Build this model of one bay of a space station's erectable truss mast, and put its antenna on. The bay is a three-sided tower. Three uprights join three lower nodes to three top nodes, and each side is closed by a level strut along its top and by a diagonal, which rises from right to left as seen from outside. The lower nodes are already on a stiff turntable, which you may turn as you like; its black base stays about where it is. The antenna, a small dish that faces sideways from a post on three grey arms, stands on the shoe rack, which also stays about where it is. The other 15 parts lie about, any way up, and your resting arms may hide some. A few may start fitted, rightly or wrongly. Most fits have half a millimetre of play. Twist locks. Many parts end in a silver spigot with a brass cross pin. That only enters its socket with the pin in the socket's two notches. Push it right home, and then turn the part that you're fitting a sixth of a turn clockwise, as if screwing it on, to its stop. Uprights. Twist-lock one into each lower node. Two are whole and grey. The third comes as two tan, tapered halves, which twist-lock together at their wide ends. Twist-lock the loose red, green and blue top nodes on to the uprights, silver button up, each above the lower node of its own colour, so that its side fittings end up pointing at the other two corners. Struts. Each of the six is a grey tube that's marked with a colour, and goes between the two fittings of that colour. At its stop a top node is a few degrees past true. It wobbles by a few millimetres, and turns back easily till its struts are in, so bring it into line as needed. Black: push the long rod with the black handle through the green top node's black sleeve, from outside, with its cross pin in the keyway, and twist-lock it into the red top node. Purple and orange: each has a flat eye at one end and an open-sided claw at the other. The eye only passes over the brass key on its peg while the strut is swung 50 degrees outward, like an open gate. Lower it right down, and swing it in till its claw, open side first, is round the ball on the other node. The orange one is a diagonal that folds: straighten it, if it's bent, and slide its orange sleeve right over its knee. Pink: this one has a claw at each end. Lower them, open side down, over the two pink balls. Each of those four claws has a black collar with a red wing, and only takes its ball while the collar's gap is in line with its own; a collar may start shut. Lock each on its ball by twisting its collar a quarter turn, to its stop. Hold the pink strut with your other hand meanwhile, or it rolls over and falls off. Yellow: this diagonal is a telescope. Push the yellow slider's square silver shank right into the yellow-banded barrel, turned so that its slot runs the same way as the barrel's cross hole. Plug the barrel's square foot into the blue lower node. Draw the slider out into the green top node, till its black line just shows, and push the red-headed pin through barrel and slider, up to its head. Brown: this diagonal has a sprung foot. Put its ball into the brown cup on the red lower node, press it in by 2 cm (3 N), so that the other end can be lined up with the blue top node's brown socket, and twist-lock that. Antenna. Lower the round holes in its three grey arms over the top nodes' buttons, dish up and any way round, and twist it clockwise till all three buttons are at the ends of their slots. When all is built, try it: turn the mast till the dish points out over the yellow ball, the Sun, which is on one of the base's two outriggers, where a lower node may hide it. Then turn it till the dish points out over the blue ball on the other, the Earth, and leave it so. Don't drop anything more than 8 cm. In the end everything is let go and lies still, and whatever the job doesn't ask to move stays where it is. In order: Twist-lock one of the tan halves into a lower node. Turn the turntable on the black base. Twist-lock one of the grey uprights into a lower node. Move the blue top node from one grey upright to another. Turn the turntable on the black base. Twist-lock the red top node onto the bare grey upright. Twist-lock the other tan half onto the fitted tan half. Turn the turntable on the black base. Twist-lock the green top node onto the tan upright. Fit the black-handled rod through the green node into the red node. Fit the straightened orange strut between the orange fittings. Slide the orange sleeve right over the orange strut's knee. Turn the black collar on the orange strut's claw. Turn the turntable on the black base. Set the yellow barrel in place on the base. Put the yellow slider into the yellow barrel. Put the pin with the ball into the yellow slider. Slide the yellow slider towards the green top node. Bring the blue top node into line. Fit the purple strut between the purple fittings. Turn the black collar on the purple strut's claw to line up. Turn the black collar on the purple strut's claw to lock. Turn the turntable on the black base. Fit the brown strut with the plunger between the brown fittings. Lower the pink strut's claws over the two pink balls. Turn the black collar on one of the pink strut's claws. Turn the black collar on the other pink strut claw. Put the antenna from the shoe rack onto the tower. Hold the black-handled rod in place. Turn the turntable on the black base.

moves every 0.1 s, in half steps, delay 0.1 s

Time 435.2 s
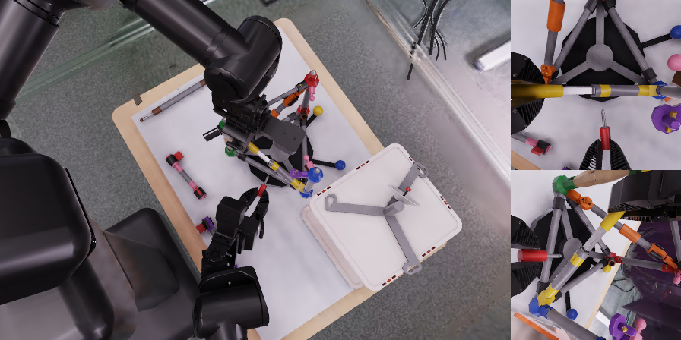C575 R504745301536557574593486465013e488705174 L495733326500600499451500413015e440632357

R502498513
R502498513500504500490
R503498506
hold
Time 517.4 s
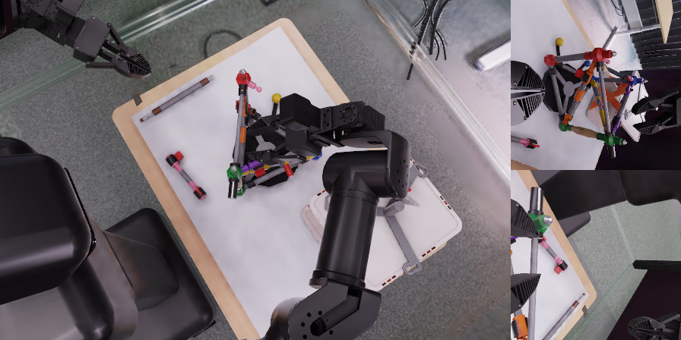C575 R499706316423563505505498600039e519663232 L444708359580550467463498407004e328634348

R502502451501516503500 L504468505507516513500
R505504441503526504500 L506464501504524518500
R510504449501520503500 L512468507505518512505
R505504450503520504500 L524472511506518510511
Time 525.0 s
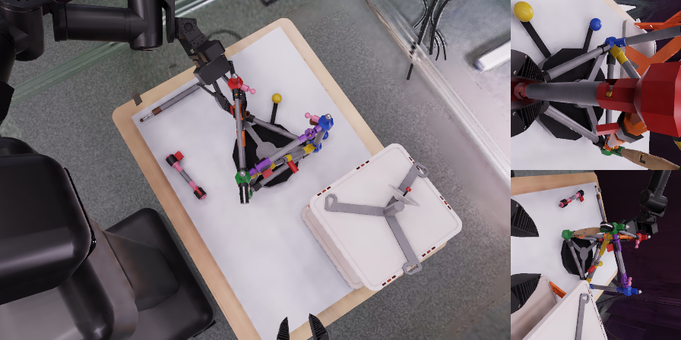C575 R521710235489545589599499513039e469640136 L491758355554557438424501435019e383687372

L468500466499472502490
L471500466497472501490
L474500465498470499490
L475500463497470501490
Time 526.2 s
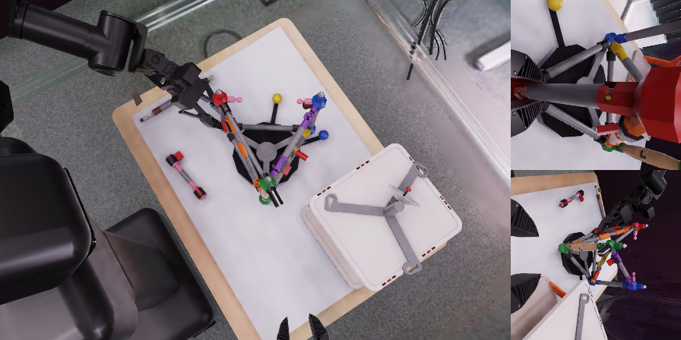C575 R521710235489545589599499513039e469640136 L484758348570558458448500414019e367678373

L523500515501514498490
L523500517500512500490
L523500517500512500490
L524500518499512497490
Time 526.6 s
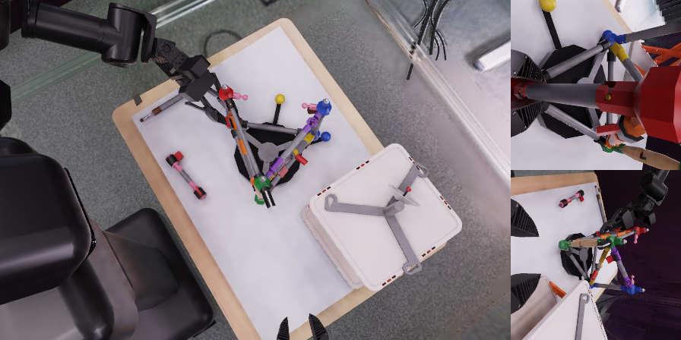C575 R521710235489545589599499513039e469640136 L487758350565558450439500421019e372681373

L518500512499506497490
L517500510500506500490
L516500509500508500490
L517500510501508498490
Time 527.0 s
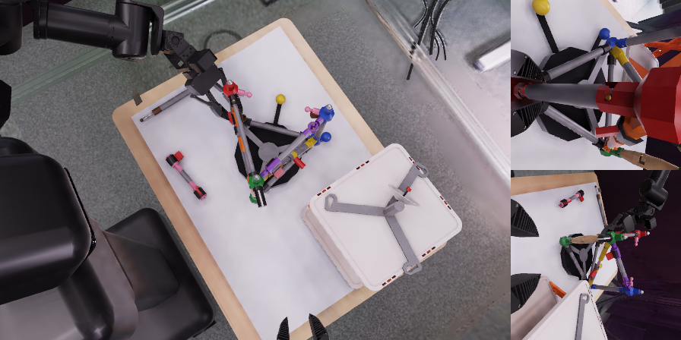C575 R521710235489545589599499513039e469640136 L490758353561557445433500425019e376684373

L513500505
L513500505500502500490
L513500505500504500490
L516500509501506498490
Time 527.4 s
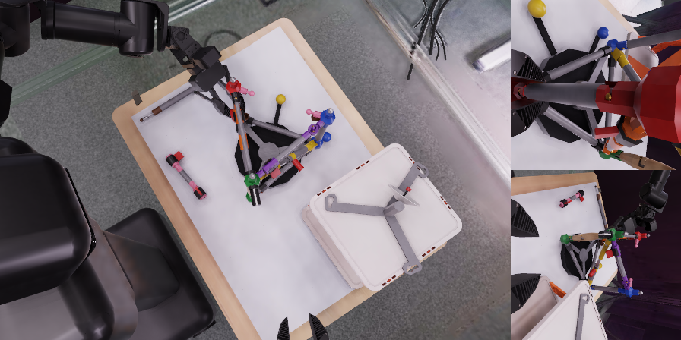C575 R521710235489545589599499513039e469640136 L491758354559558443430500428019e379685373

L515498506501506498490
L511498504
L508500502
L506500501
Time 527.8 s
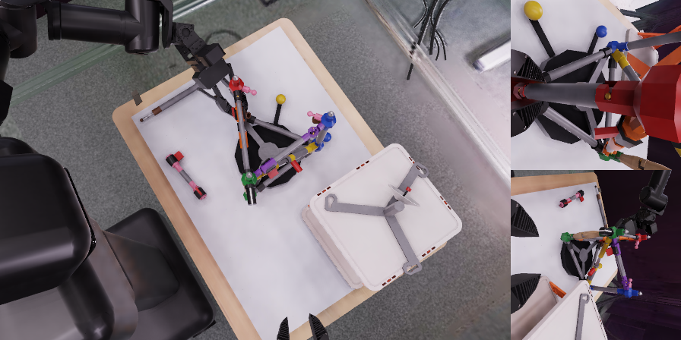C575 R521710235489545589599499513039e469640136 L492758355556558441428500431019e382686372

L506498501
L506498501
L506500501
L506500501
L506498501
L504498500500506500490
L503498499500512500490
L503496499500516500490
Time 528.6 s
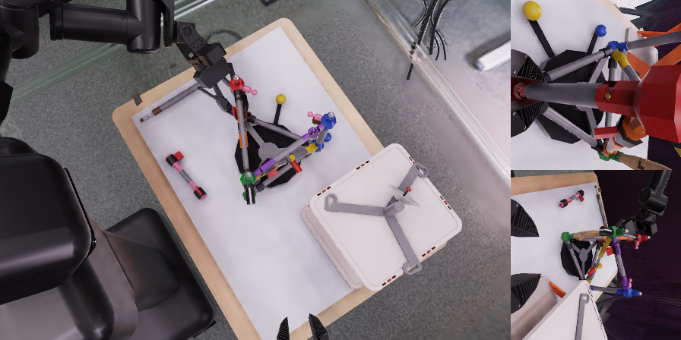C575 R521710235489545589599499513039e469640136 L493758355555558440426500433019e384687372

L502496497498518499490
L510496499498516499490
L515498502500514500490
L521498500501514498490
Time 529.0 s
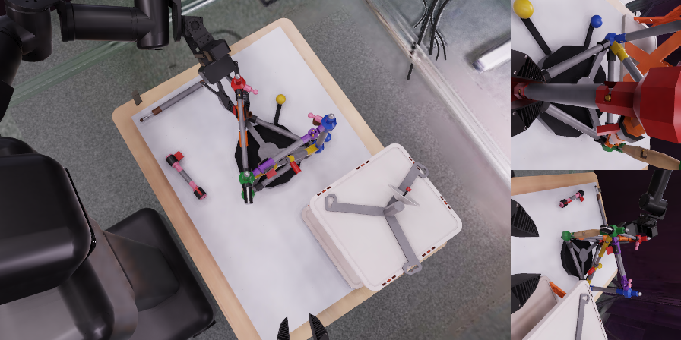C575 R521710235489545589599499513039e469640136 L493758356548558434419500441019e390689371

L523498499499514497490
L523498499498512499490
L524498498498510499490
L524496495499508497490
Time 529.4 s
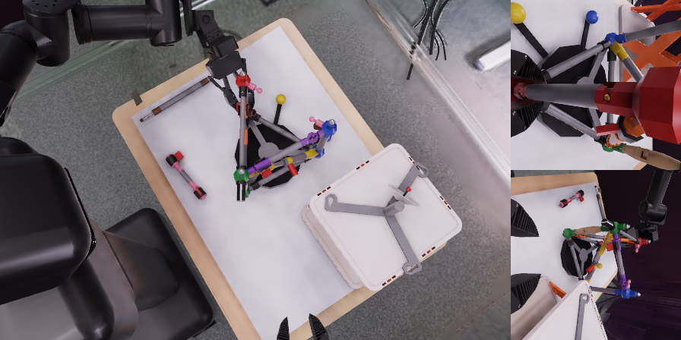C575 R521710235489545589599499513039e469640136 L496758357541558430414500449019e398690370

L522498494499506497490
L520498493498508499490
L522498494498508499490
L520496493499506497490
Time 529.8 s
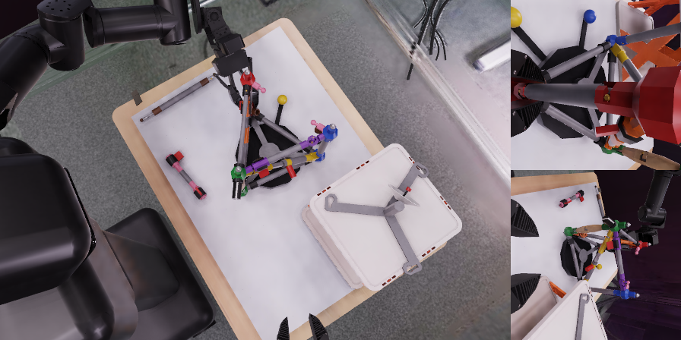C575 R521710235489545589599499513039e469640136 L498758358537558428411500454019e405691368

L514498492
L509498491
L508498490
L508498490
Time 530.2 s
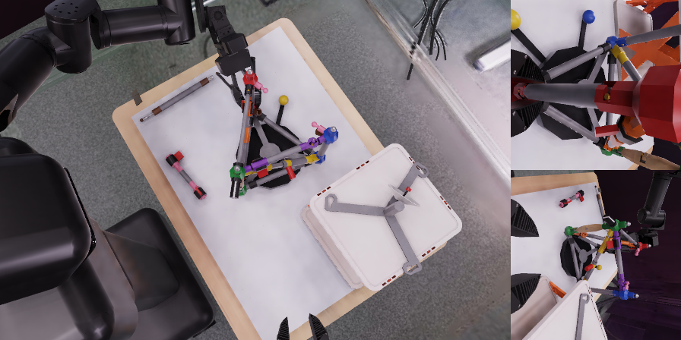C575 R521710235489545589599499513039e469640136 L500758358536558427410500456019e408692367

L508496490
L508496490
L508498490
L508498490
L503496495498506499490
L497496498498512499490
L484496491500496500490
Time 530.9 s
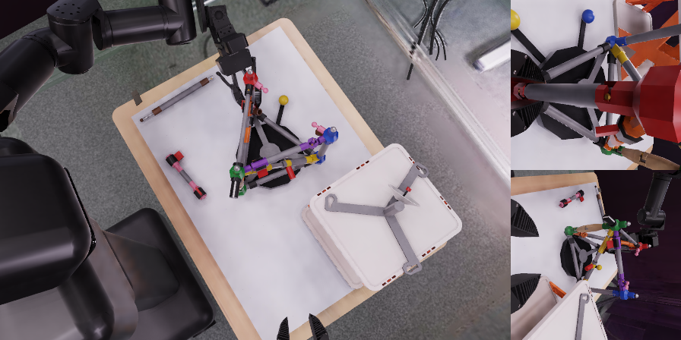C575 R521710235489545589599499513039e469640136 L500758358535558426410500457019e407691367

L474496485500476500490
L464496475498470499490
L462498474498470499490
L465496472498470499490
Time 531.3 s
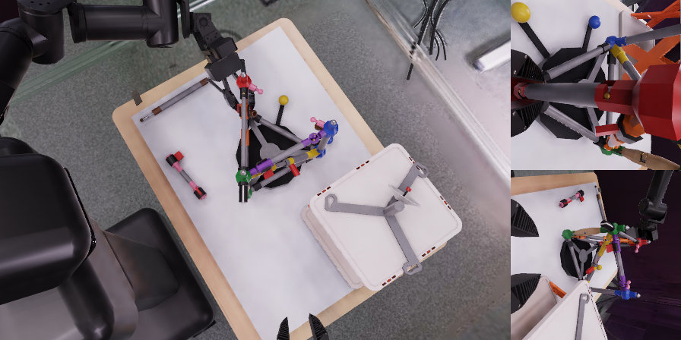C575 R521710235489545589599499513039e469640136 L495758356547558433418501442019e393689371

L466496470500470500490
L471496470499472502490
L475496470497476501490
L483496477498486499490
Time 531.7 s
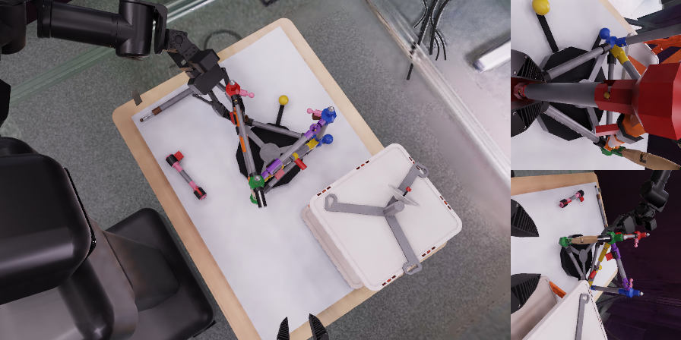C575 R521710235489545589599499513039e469640136 L490758352561558446434501425019e377683373

L487496479498488499490
L488496480498488499490
L488496480497490501490
L493496484497494501490
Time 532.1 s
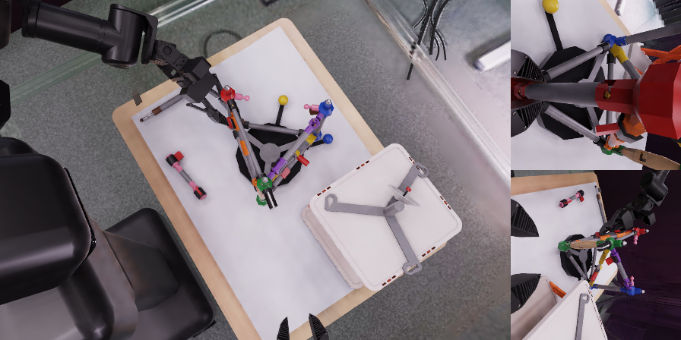C575 R521710235489545589599499513039e469640136 L488758349567558453442501418019e371680373

L493496484498494499490
L493494484498492499490
L494494485
L497492489
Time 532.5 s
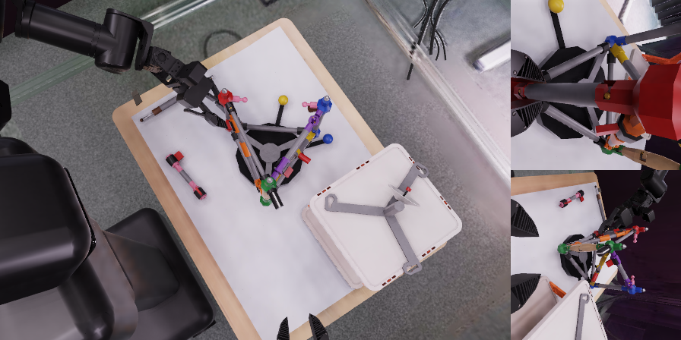C575 R521710235489545589599499513040e469640136 L487758348570558457448501415019e369679373

L499488493
L501488494
L501488494
L502488497
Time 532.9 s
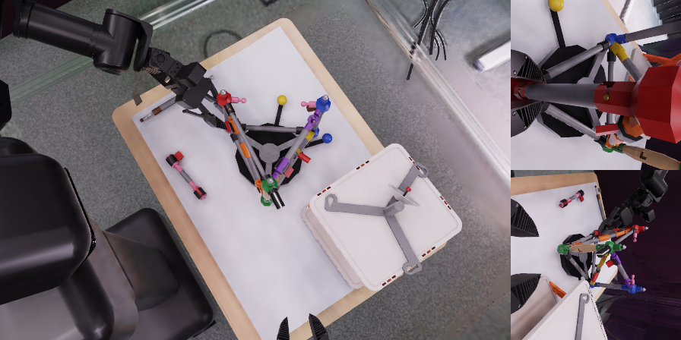C575 R521710235489545589599499513040e469640136 L486758347569558457448500415019e369678373

L502490497
L504490497
L504490497
L504490497
L504490497
L511488501499508497490
L518488508499514497490
L525488512499514497490
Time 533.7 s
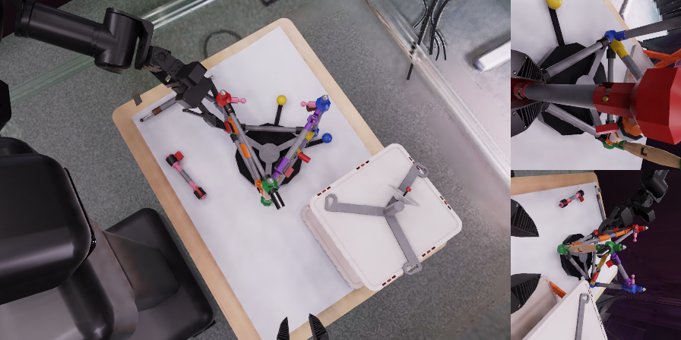C575 R521710235489545589599499513040e469640136 L486757347567558455444500417019e370679373

L529488514499512497490
L532488513500512496490
L532488513500512496490
L533488514500510496490
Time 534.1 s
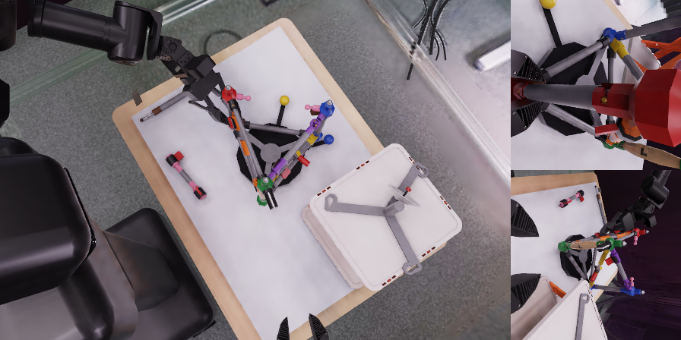C575 R521710235489545589599499513040e469640136 L489757350562559448436499423019e375682373

L533488514499510497490
L533488514499510497490
L533488514500510496490
L532488513500510496490
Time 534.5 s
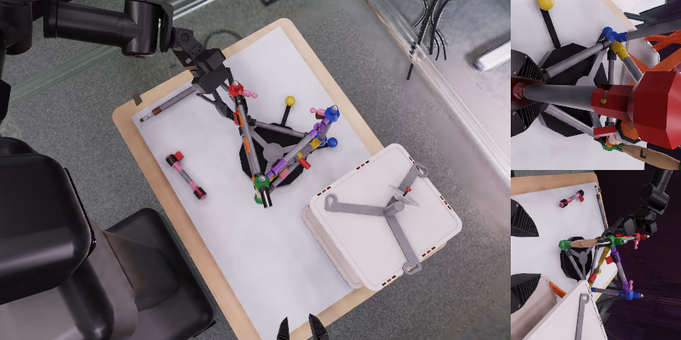C575 R521710235489545589599499513040e469640136 L493757352557559443430499429019e381685373

L532488513500510496490
L533488511500512496490
L534488512500510496490
L535488511499510497490
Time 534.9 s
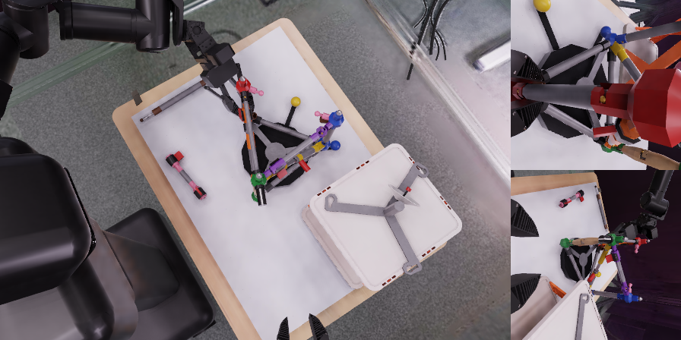C575 R521710235489545589599499513040e469640136 L497757354552559438424499436019e389687372

L534490510499510497490
L527490506500506496490
L525490505498504495490
L523490504497506496490
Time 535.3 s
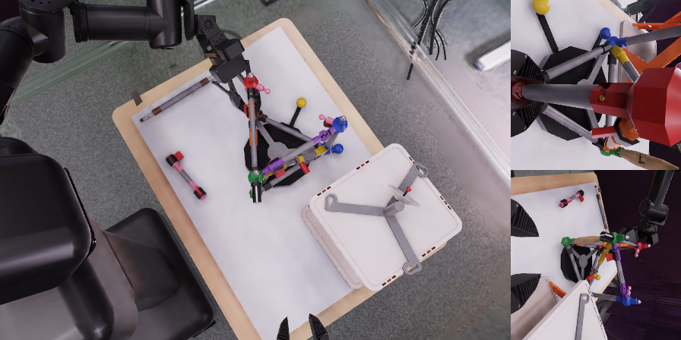C575 R521710235489545589599499513040e469640136 L500757356548558434420499441019e396689371

L525490505499506497490
L520490502
L518490501499504497490
L521490500499506497490
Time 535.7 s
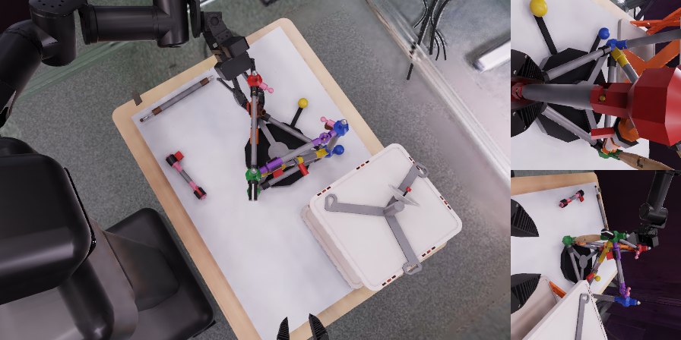C575 R521710235489545589599499513040e469640136 L503757357545558432417499444019e401690370

L522490501499506497490
L522490501500504496490
L519490499
L513490498
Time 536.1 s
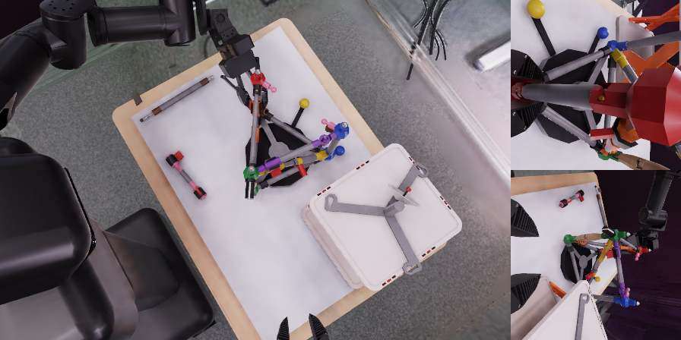C575 R521710235489545589599499513040e469640136 L504757358543558431415499447019e406690368

L511490497
L511490497
L511490497
L511490497
L511490497
L511490497
L499492497499508497490
L489494496499514497490
L478494490498498499490
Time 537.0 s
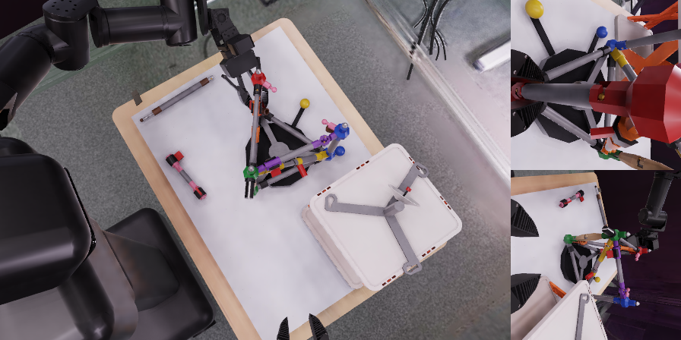C575 R521710235489545589599499513040e469640136 L504757358541558430414500450019e406690368

L473496487498478499490
L470496481498474499490
L470496479500476500490
L475496479500478500490
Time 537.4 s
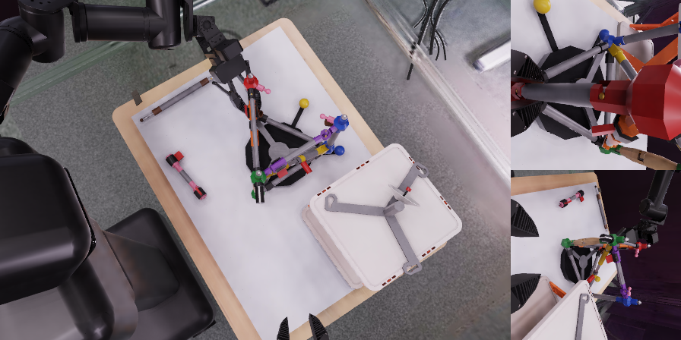C575 R521710235489545589599499513040e469640136 L500757355551558436422500438019e394688371

L477496480500480500490
L482494483498484499490
L484494484498488499490
L491488491
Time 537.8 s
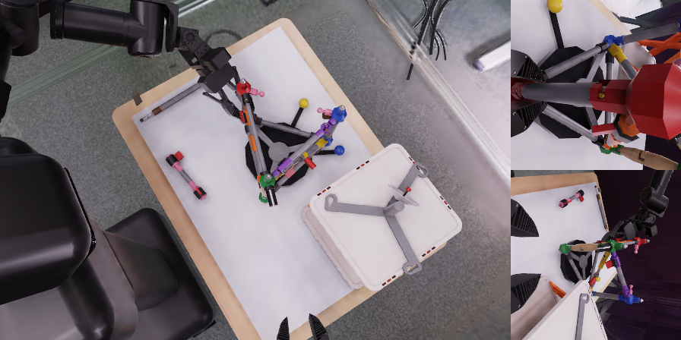C575 R521710235489545589599499513040e469640136 L496757352560558445432501427019e383685373

L497484496500502500490
L510484506498510499490
L521484512498514499490
L529484518499512497490
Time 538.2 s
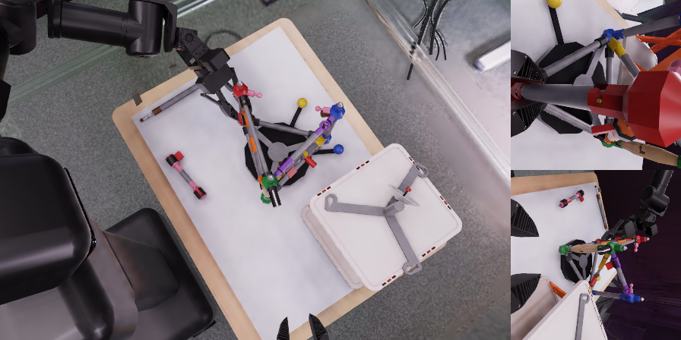C575 R521710235489545589599499513040e469640136 L495757352557558442429499429019e383685373

L533484518500512496490
L537484520500512496490
L538482521500512496490
L529484514500506496490
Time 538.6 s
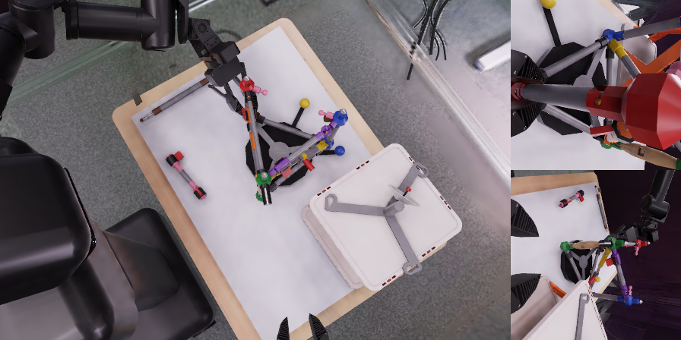C575 R521710235489545589599499513040e469640136 L499757355550559436422498437019e392687372

L526484515501506494490
L527484513500508496490
L529482514500506496490
L524482511
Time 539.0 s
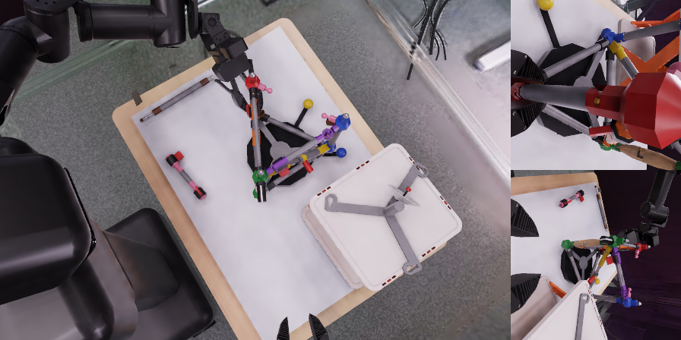C575 R521710235489545589599499513040e469640136 L502757356546559433418498442019e399688371

L522484510500502496490
L522482510500504496490
L524482511500504496490
L524482511498506495490
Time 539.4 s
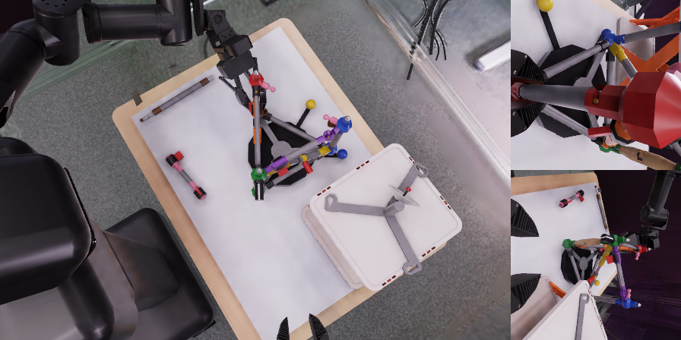C575 R521710235489545589599499513040e469640136 L504756357543559432416498445019e403689369

L522482510498504495490
L518482508
L515482506
L515482506
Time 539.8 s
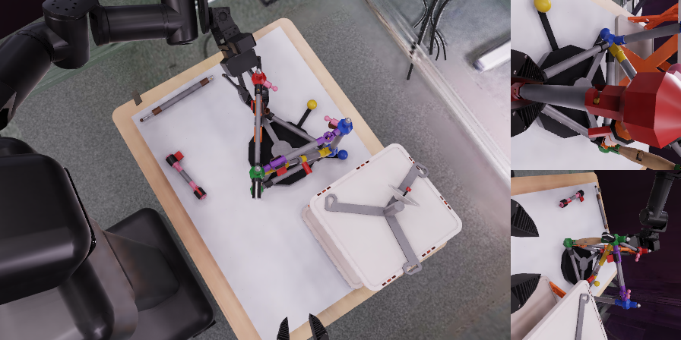C575 R521710235489545589599499513040e469640136 L505756358541558430415498448019e407690368

L515482506
L515482506
L513482505
L513482505
L513482505
L513484505
L511486504501500494490
L511488504501500494509
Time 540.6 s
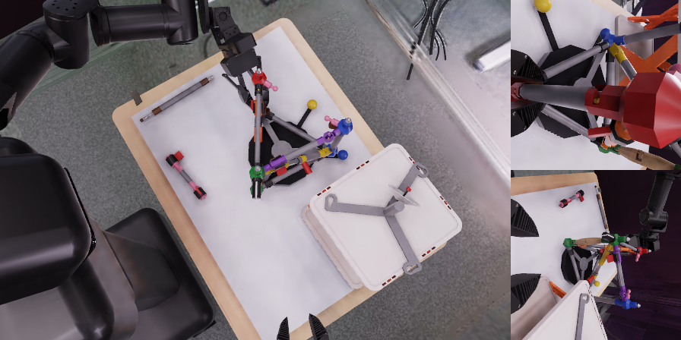C575 R521710235489545589599499513040e469640136 L505756358541558430415498448019e407690368

L509490505501500494500
L498494499499492493500
L489498491498484495500
L476498482499476497500
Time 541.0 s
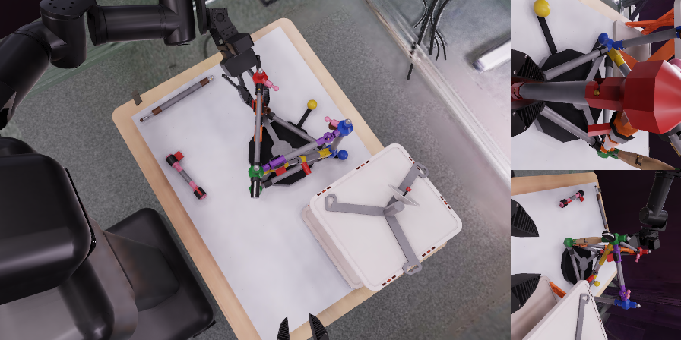C575 R521710235489545589599499513040e469640136 L505756358546557432417502445019e404689369

L468498475498470499500
L464498466497470501500
L466500463497472501500
L470500460497472501500
